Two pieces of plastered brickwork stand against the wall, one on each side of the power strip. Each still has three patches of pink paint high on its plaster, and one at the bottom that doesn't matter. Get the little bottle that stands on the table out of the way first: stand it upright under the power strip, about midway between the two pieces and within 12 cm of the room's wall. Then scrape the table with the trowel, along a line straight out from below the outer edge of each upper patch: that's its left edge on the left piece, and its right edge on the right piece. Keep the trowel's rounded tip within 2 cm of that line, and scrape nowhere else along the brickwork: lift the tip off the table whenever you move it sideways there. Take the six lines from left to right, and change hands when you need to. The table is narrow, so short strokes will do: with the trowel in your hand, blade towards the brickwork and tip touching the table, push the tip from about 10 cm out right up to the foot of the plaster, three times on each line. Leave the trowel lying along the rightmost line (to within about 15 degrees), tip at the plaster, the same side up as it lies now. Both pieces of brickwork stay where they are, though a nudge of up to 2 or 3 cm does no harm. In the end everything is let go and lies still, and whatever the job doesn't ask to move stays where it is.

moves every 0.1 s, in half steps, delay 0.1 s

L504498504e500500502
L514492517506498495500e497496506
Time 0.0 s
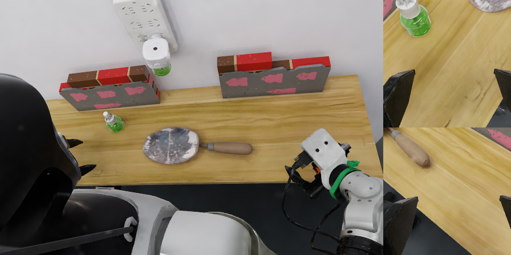C562 R531655308460565565581491559080e526610238 L398665323558568545557506418080e384617262

L528484531511496491500e493492513
L543476543517494486500e490488519
L552474549516490482500e489486523
L554476548512484479500e489482527
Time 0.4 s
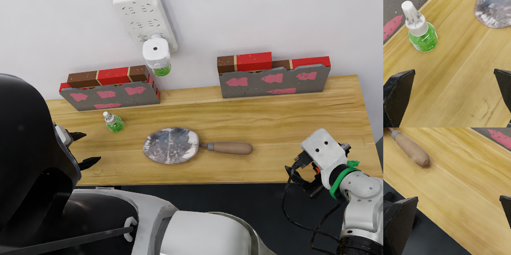C562 R531655308460565565581491559080e526610238 L402663329559562551559510420080e382615264

L549484541508476479500e487480530
L536496530500470480500e487476528
L519508522492464485500e487474528
L501520510485460490500e489474525
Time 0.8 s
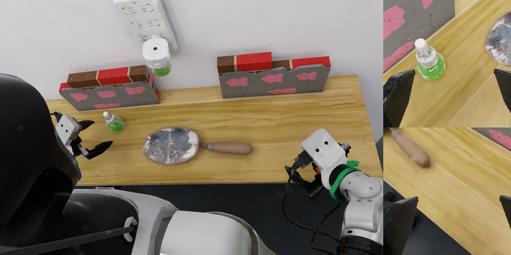C562 R531655308460565565581491559080e526610238 L409660336557554563571508430080e380611269

L484530500481458496500e490474521
L468538487478458500500e490476517
L462536484480462504500e491480513
L464532480483468506500e495484509
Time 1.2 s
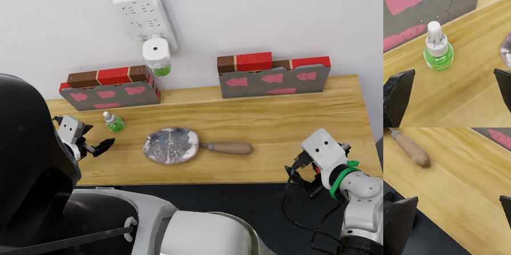C562 R531655308460565565581491559080e526610238 L406664336542559569585501448080e378607273

L474522485489478505500e497490506
L485512494494490503500e498494504
L494504499
L494500503
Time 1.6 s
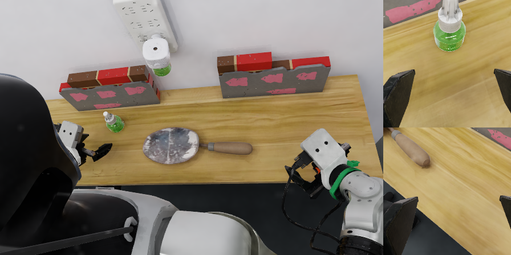C562 R531655308460565565581491559080e526610238 L402668334532565569591500458080e378605274

L494498503
L494498505
L494498505
L496498502
hold
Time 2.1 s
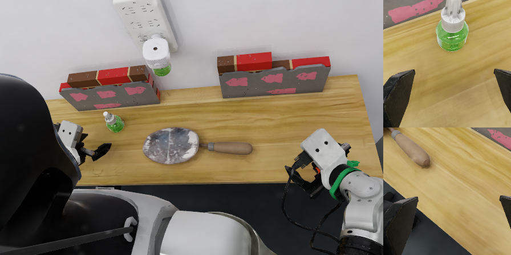C562 R531655308460565565581491559080e526610238 L401668334532565569591500458080e378605274

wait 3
L503504508
L506506513
L511516529
L516524538
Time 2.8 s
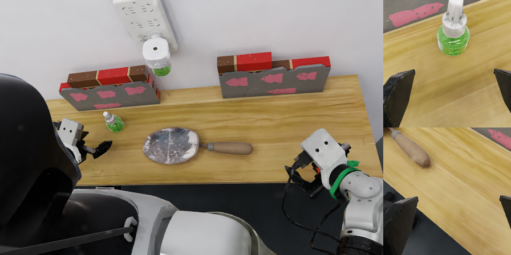C562 R531655308460565565581491559080e526610238 L402668336532564570591500459080e379606276

L522530550
L518534554
L515530549
L507526542497498506500
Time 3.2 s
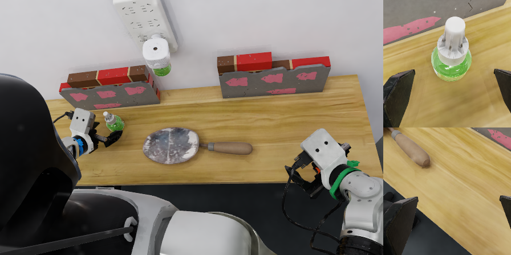C562 R531655308460565565581491559080e526610238 L408672346533563570591498459080e385612282

L505518526
L504512516
L499506506
L502502504
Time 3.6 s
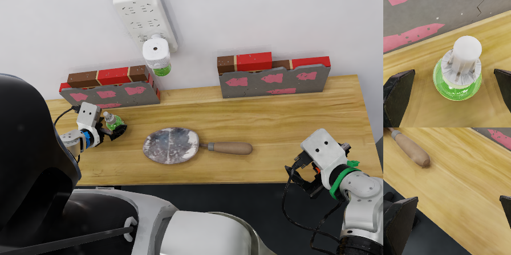C562 R531655308460565565581491559080e526610238 L408674351531564570592500460080e389615286

hold
L504500502
L504500502
hold
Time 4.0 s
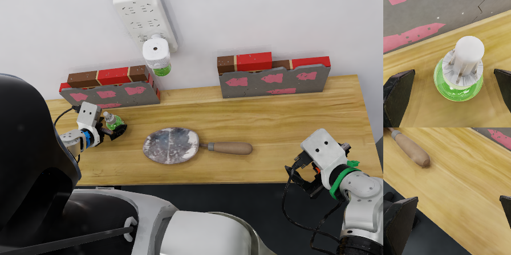C562 R531655308460565565581491559080e526610238 L408674351531565570592500460080e390615286

hold
hold
hold
L502500500500500500460
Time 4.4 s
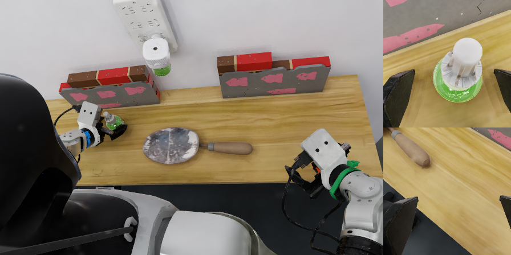C562 R531655308460565565581491559080e526610238 L408674351531565570591500459080e390615286

L500500500500500500460
L500500500500500500460
L502500500500500498460
L500500502500500500460
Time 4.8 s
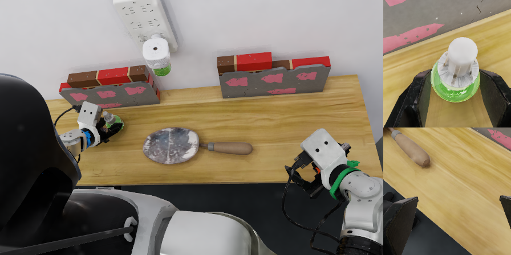C562 R531655308460565565581491559080e526610238 L409674351531565570591500459044e390615286

L500500502500500500460
L500500500500500500460
L502492500
L506486497
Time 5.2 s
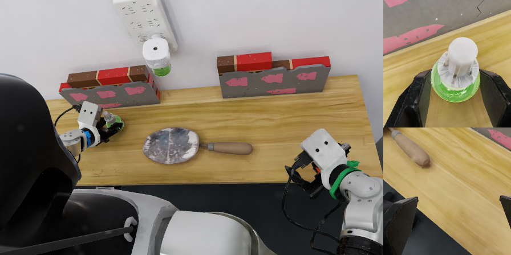C562 R531655308460565565581491559080e526610238 L409674351531565570591500459044e390615286

L528478495500504500490
L549474492
L586474492500508498490
L610476494500510498490
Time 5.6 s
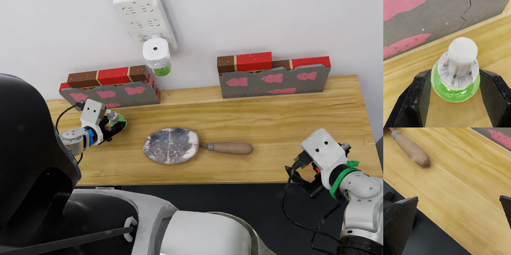C562 R531655308460565565581491559080e526610238 L414671350532565569590501457044e389613286

L629486502500514498490
L635494505500514498490
L628504510498512500490
L610508516498510502490
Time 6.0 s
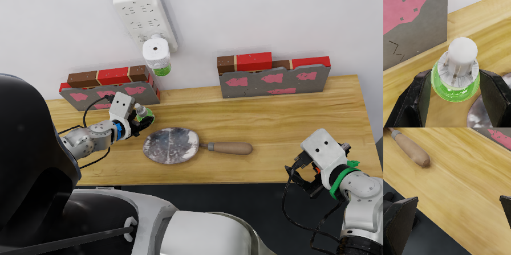C562 R531655308460565565581491559080e526610238 L438668351540564566586498450044e396616291

L593512520500508504490
L589514520500508504490
L573518520500506504490
L565518521500506502490
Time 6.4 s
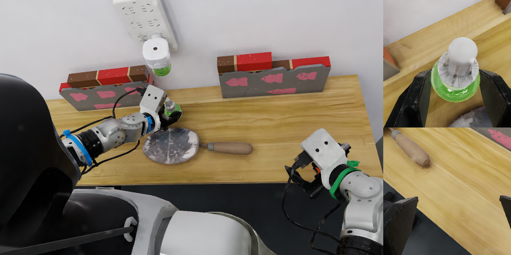C562 R531655308460565565581491559080e526610238 L456670354543565563583499445044e410618297

L540522518
L530520513502504502490
L513516509
L497510508
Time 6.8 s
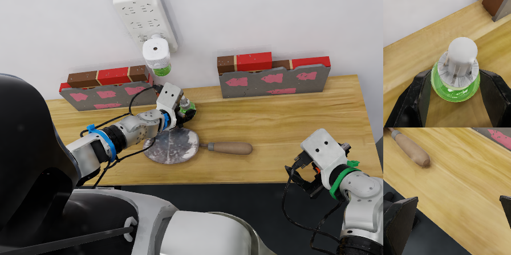C562 R531655308460565565581491559080e526610238 L464674356544565562582498443044e423617298

L499502506
hold
hold
L504500498
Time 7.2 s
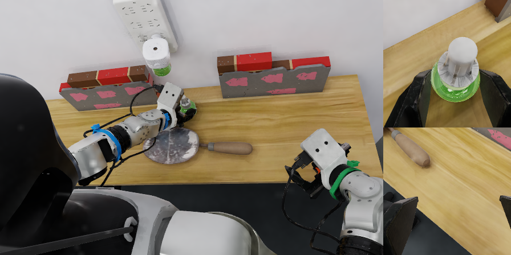C562 R531655308460565565581491559080e526610238 L464674357544564563582499443044e427617298

L506500497
L506500497
L504502498
L504500498
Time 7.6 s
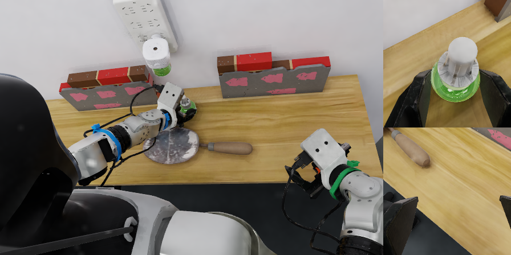C562 R531655308460565565581491559080e526610238 L464674357544564563582500443044e427617298

hold
hold
hold
hold
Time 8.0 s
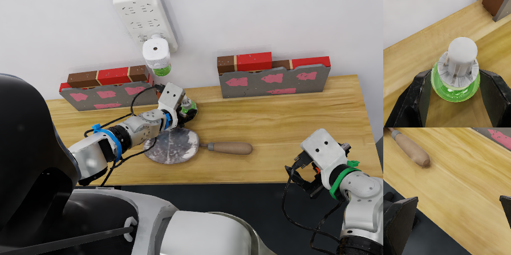C562 R531655308460565565581491559080e526610238 L465674357544565562582500442044e427617298

hold
L500500500500500500524
L500500500500500500524
L500500500500500500521
L500500500500500500505
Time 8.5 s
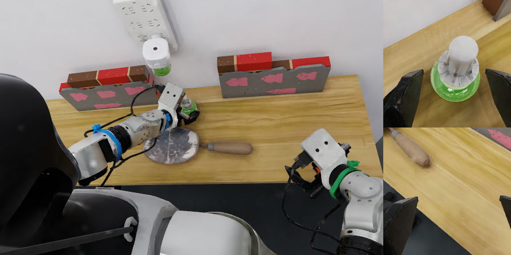C562 R531655308460565565581491559080e526610238 L465675357544565562582500442064e427617298

hold
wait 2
L495496494
L491492489
L483482470
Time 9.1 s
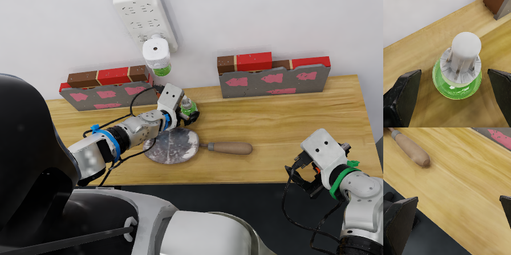C562 R531655308460565565581491559080e526610238 L463675356543565563582501443067e424617298

L483472456
L481454436
L468440429
L444438428
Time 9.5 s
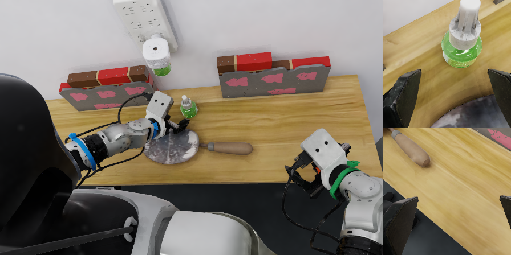C562 R531655308460565565581491559080e526610238 L456671348542566562582502443067e408619295

L444432430499502492500
L411444445
L398454453
L389462460501498494500
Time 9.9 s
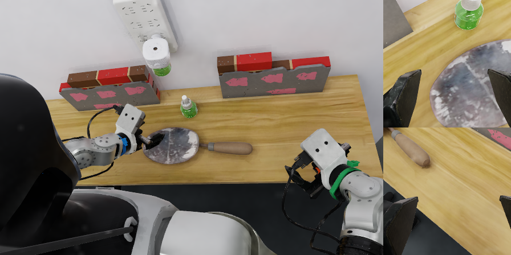C562 R531655308460565565581491559080e526610238 L437664334541568561582502443067e387611285

L391462464501498494500
L398466473501498494500
L409468480503498494500
L437474491505498493500
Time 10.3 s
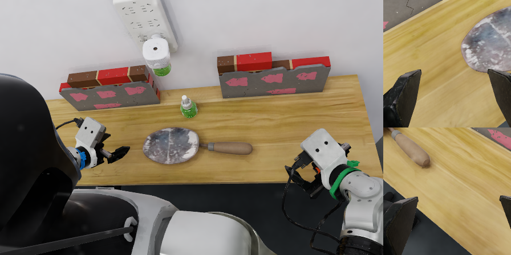C562 R531655308460565565581491559080e526610238 L419660327541569560582501443067e377601277

L455480497506498495500
L474486505
L485490506
L491494507
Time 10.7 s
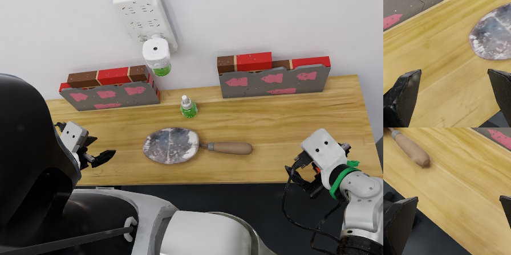C562 R531655308460565565581491559080e526610238 L413658325543567560582499443067e374595273

L491496507
L491496507
L491496505
L492496505
